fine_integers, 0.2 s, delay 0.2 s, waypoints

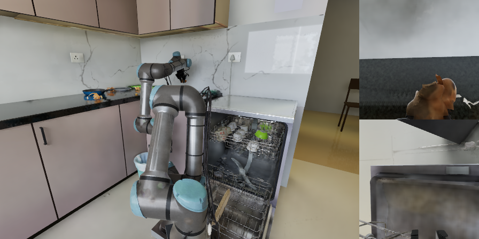R 108 -175 352, 42 -39 -82, -53 63 -57, 22. L 358 984 947, 30 35 -88, 64 -77 -9, 30. Camera -158 -838 1115, 24 92 -30, 97 -26 0
10845,-17462,35163,-9739,25825,-7848,2171,35817,98426,94671,-26771,-9350,-6087,2985

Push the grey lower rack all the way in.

10857,-17534,34454,-9747,25846,-7865,2233,35847,98408,94634,-26740,-9300,-6067,5
